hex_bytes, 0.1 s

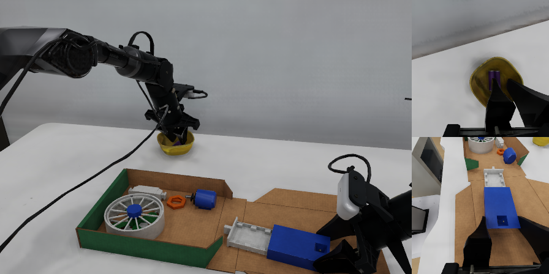R 194 411 407, -66 71 24, 34 0 94, 64. L -70 392 777, 18 91 36, 90 0 -44, 26. Camera 435, 0 45 89, 100 0 0

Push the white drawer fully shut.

800800800800800800C4077F8A97457937E993BBCE
